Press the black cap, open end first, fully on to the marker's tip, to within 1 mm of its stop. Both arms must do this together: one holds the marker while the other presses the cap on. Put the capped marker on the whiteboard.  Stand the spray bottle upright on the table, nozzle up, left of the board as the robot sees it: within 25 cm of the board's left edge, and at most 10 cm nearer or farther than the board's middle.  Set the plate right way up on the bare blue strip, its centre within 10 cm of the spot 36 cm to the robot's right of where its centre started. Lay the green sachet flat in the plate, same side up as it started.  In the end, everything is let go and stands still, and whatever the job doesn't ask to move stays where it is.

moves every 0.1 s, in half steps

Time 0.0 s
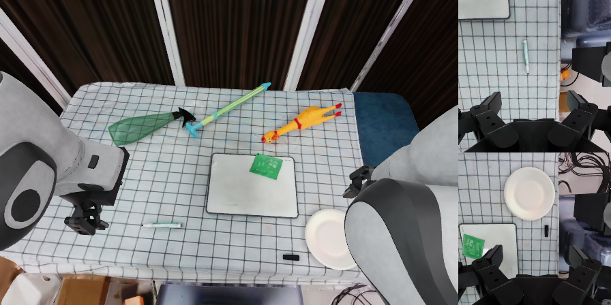C560 R561626284498600500493500400085e556543165 L438629291502600498493498400085e431541175

R492516496500502496483 L502516502500500504483
R482534495498502492483 L506532504500498508483
R465570488497504482485 L512564507501498518484
R449602483495508474500 L517596511499496526500
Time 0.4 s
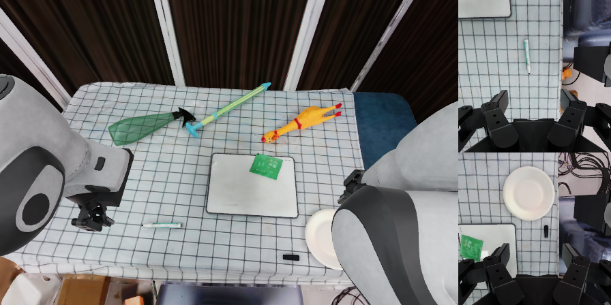C560 R558630283501600500492500400068e555542166 L440631292499600500494500400068e431541176

R437634477494510464500 L519630513500494534500
R431652475492510460500 L521652517498494538500
R429662476492510458500 L521666519498494542500
R429664478492510458500 L521670521498492542500
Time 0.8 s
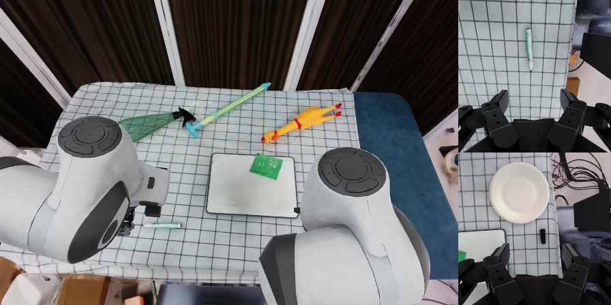C560 R549647280518598498487500401068e551540170 L443647294482598501496501400068e435537185

R431662479492510460500 L521666521498494538500
R433662481492510462500 L521660519498494532500
R457654484491508472500 L517648515497496520500
R480648491491508482500 L515634515497496510500
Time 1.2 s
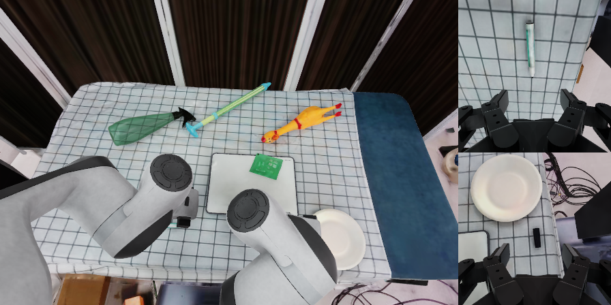C560 R539671275540591496484503401068e546535192 L445671295462592502498502400068e441534210

R498622498492506492500 L511608515496496502500
R510598503492506500500 L509586516
R506564504494506502500 L507556514
R500536506 L507532512
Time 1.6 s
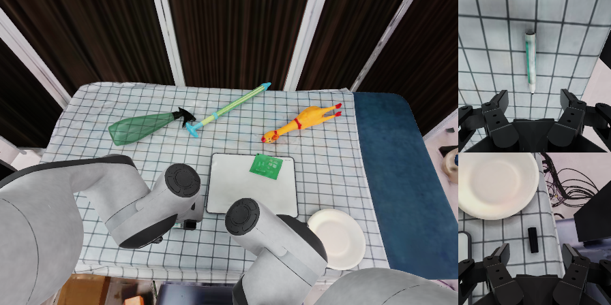C560 R541684274542590492482500402068e547535212 L446683296461592500500500400068e440536226

R496516506 L504516510
R494508508 L502510508
R496506506 L502508506
R498506504 L500508504
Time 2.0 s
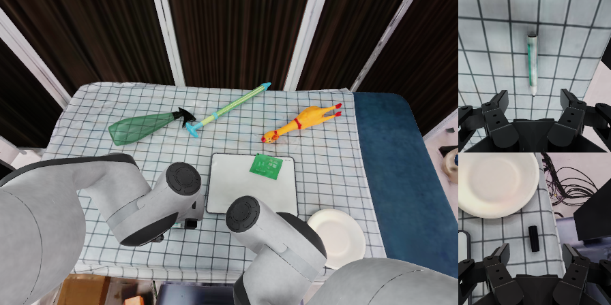C560 R540684275541591492481499402068e547535214 L446683296461592500500500400068e439536227

R498508502 L500510504
R498508502 L500510504
R498508502 L500510504
R498508502 L500510504
R498508502 L500510504
R498508502 L502510502
R498508500 L504510502
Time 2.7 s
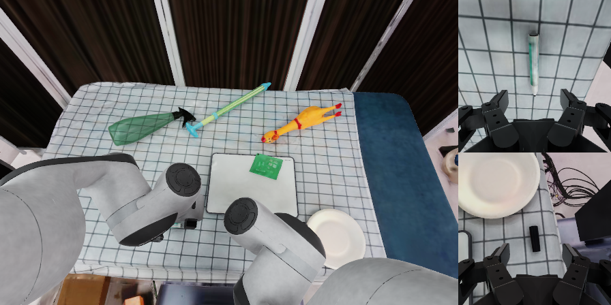C560 R540685275542590493481501402068e547535214 L446684297461592501500501400068e439536228

R498506500 L504508500
R498504502 L504504502
L502502502
hold
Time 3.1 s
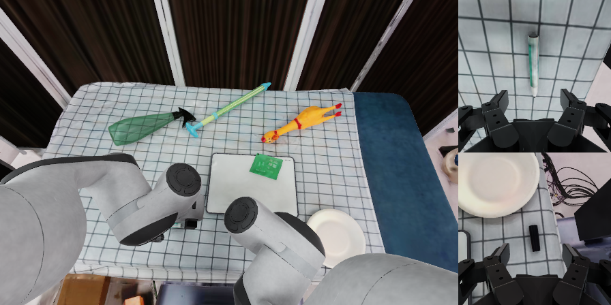C560 R540685275542590492481500402068e548535215 L446684297461592500500500400068e439536228

hold
hold
hold
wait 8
R508516498 L500518500
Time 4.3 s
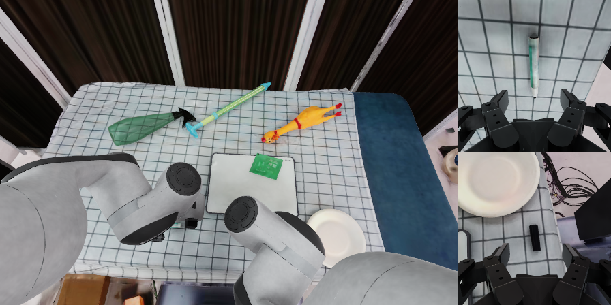C560 R540685275542590492481500402068e548535216 L446684297461592500500500400068e439537230

R514528497 L498532500
R516534495 L500538498
R515538489 L500542498
R513536489 L500538500
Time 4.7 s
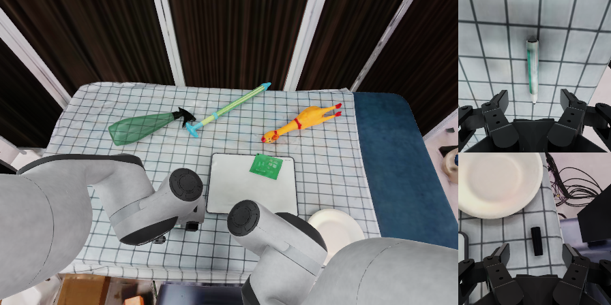C560 R542689275542590493482501402068e550536221 L446689296461592501500501400068e438538234

R514530491 L498532502
R512524495 L496526504
R512520497 L494522504
R512518499 L494520504
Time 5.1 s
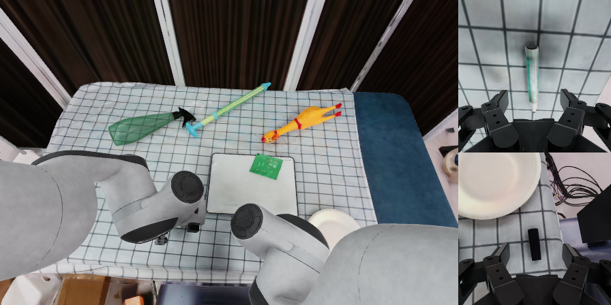C560 R543693274542590492482500402068e551537226 L447693296461592500500500400068e437540239

R512518499 L494520504
R510516500 L496518502
R508510500 L496512502
R506506500 L496508502
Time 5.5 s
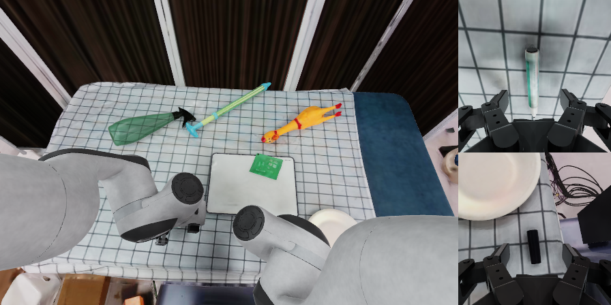C560 R544695274542591492482500402068e553538229 L447695296461592500500500400068e436541242

R506502502 L496502502
R506500502 L496500504
R506500502 L496500502
R506500502 L496500502
R506500502 L496500502
R508500502 L496500502
R506500502 L496500502
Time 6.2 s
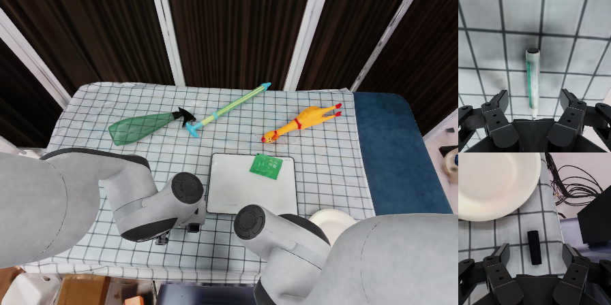C560 R545695274542591492481500402068e553538229 L446695297462592500500500400068e436541242

L496500502
hold
hold
hold
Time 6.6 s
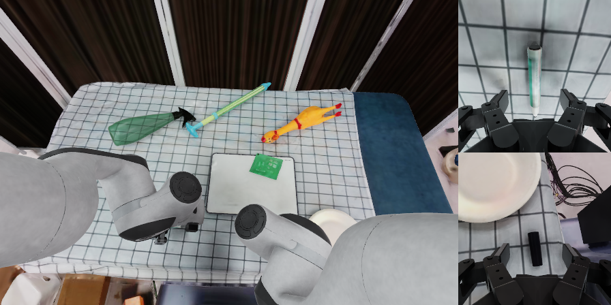C560 R545695274542591492481500402068e553538229 L446696297461592500500500400068e436541242

hold
hold
hold
hold
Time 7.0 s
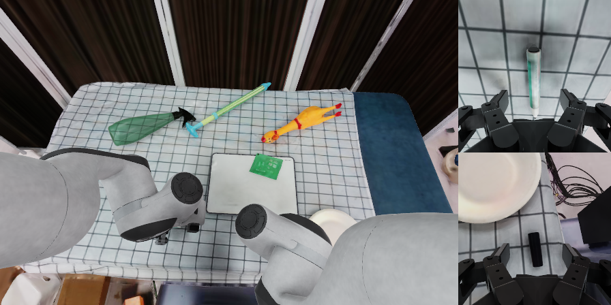C560 R545695274542591492481500402068e553538229 L446696297461592500500500400068e436541242

hold
hold
hold
hold
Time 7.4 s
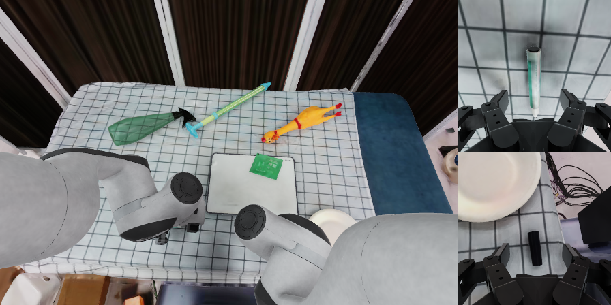C560 R545695274542591492481500402068e553538229 L446696297461592500500500400068e436541242

hold
R500500500500500500460 L500500500500500500460
R500500500500500500460 L500500500500500500460
R500500500500500500460 L498500500500500500460
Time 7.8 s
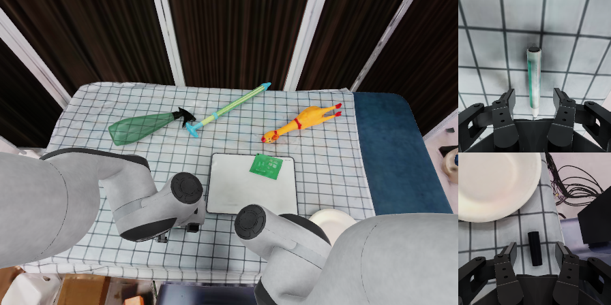C560 R545695274542591492481500402043e553538229 L446696297461592500500500400042e436541242

R500500500500500500460 L498500500500500500460
R500500500500500500464 L500500500500500500466
R500500500500500500476 L500500500500500500475
R500500500500500500485 L500500498500500500487
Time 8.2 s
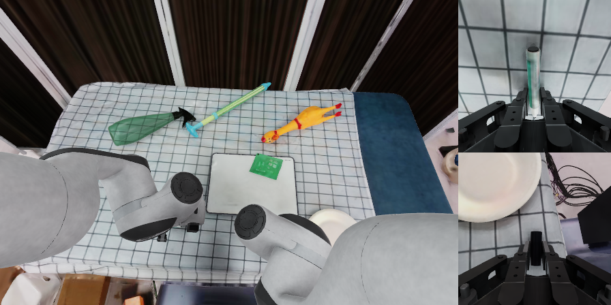C560 R545695274542591492481500402015e553538229 L446695297461592500500500400014e436541242

R500500500500500500485 L500500498500500500486
R500500500500500500485 L500500498500500500486
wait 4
R500478508 L500476498
R501454514 L500450498
R497430530492480508490 L517424511506476494490
R498408546489458515490 L531402526515454489490
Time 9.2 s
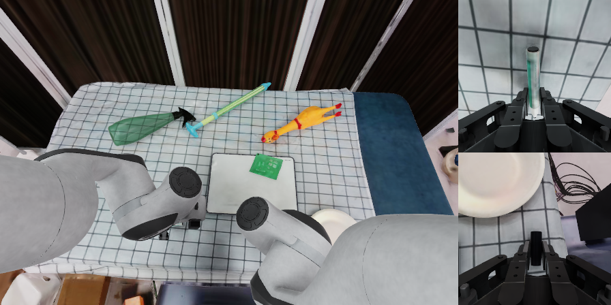C560 R543693276538592489485495401015e552538227 L448692298465594498508501400014e437540239

R501406556487428521490 L548404544523424483490
R501414558487410527490 L563416553527404479490
R499430554488394531490 L573434554523388477490
R492444550486384535490 L581450554517380475490
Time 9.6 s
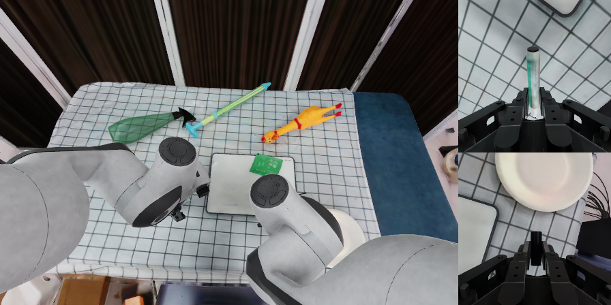C560 R542683287528596495529487405015e550535217 L457681307478598497555510417014e439537232

R490454547490376535490 L587460556509376476490
R486456547492370534490 L591464558505374474490
R484456551500364534490 L595470559497374474490
R481452553504358534490 L597474561491374474490
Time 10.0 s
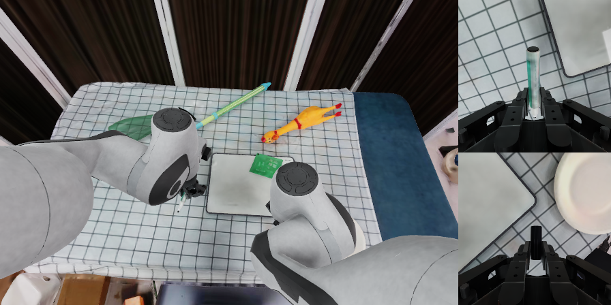C560 R540680294513599500575491435015e552535215 L469675316494600494595503469014e439538235

R479446559512352533490 L599476563483374475490
R477442563518346533490 L599476567479374475490
R473440569526340531490 L599476567473374475490
R472436575534334530490 L598474569469374478490
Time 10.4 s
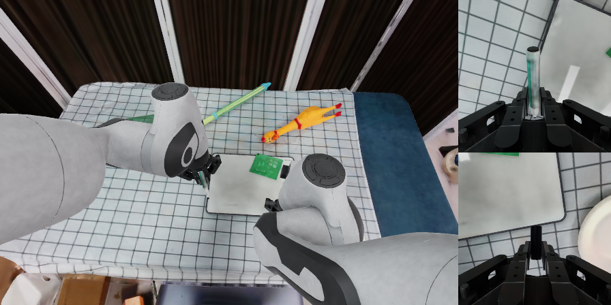C560 R538677300498600505598503481015e554535215 L482671325512599488593493535014e439541242

R470434582542326530490e517498487 L595474567463382480490
R468434586550320530490e516498495 L593472565461388480490
R459434592559316527490e512500505 L579476554465410482490
R453436596565316525490e509502516 L564478543469430486490
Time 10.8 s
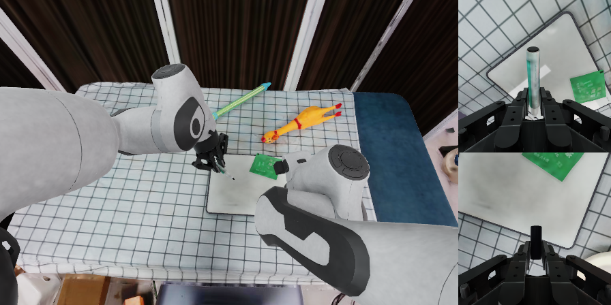C560 R537673306486599510596511525015e555535215 L492668333527595484563495578014e439545249

R454442588561338523490e505502516 L543484526479460489490
R434450591559356519490e495506530 L531486512488480493490
R417458594555374517490e486510543 L522488505494492492490
R404468589545402514490e479512551 L518486501496496492490
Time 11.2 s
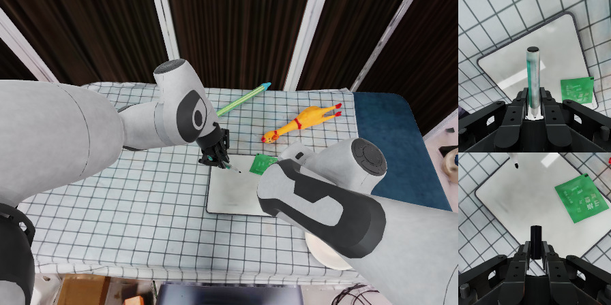C560 R532668315472594518568507573015e555535217 L496668336531593482549500587014e439547253

R400478581533430510490e475514555 L516486499496498494490
R419488560518458507490 L514486499498498494490
R446496533506480506490 L516486499498500494490
R469496514502490506490 L516486499498500494490
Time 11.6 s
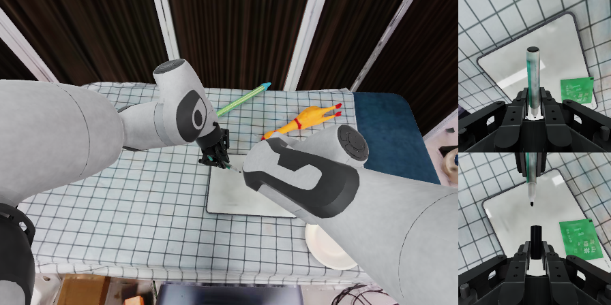C560 R523667323467592520550500587015e552537223 L496668336532593482548500588014e439547253

R480492503502494506490 L516486499498500494490
R484488501502496506490 L514486499498500494490
R484484499504496506490 L514486499498500494490
R484484501504496506490 L514486499498500494490
R484484501504496506490 L514486499498500494490
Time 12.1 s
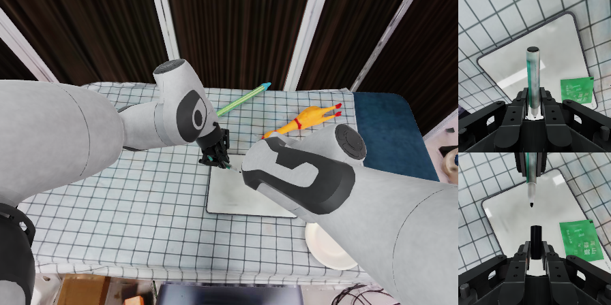C560 R523667324467592519549500587015e552537224 L496668336532593482548500588014e440547253

R484484501502496506490 L514486499498500494490
R484484501502496506490 L512488499
R484486499502496506490 L508490500
R484486499502496506490 L504494500
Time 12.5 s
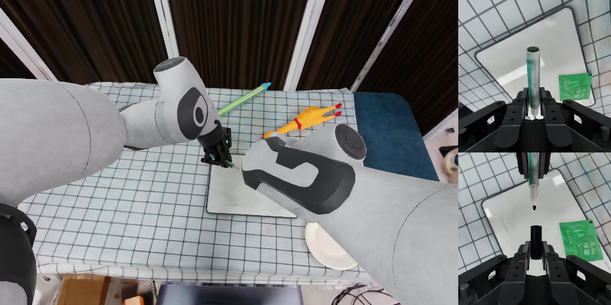C560 R523667324467592519549500587015e552537224 L498666336534592481547501588014e440547253

R484486499502496506490
R484486499502496506490
R484486499502496506490
R486486499502496506490
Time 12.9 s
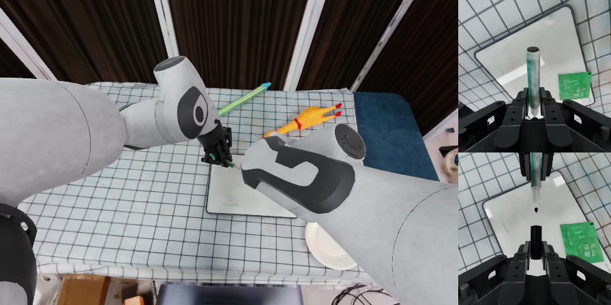C560 R522667324466592519549500587015e552537224 L498666336534592481547500588014e440547253

R490488498502498506490
R496490498
R500492498
R500492498
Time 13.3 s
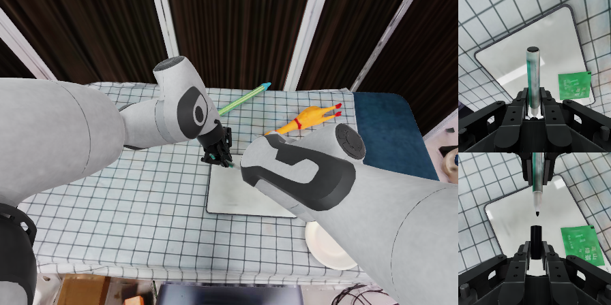C560 R521667324464591519548500588015e552537224 L498666336534592481548500588014e440547253

R500492496
R502492496
R502492496
R502492496
R502492496
R502492496
R502492498
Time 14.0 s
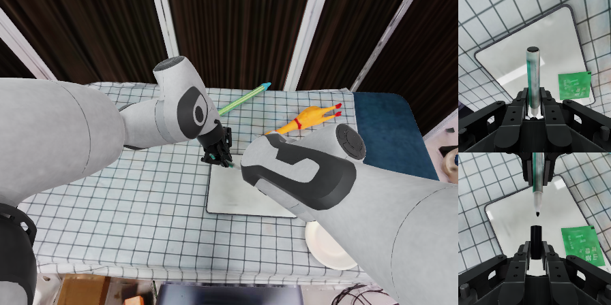C560 R521666324464591519548500588015e552537224 L498666336534592481548500588014e440547253

R502492498
R502492498
R500492496
R500494496
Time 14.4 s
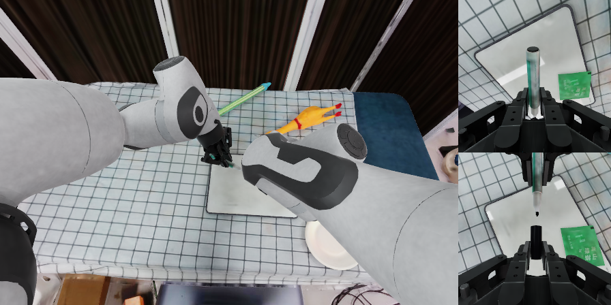C560 R521666324464591520548500588015e552537224 L498666336534592481548500588014e440547253

R500494496
R500496496
R502498496
R502498496
R496498500
R492498504
R488498509
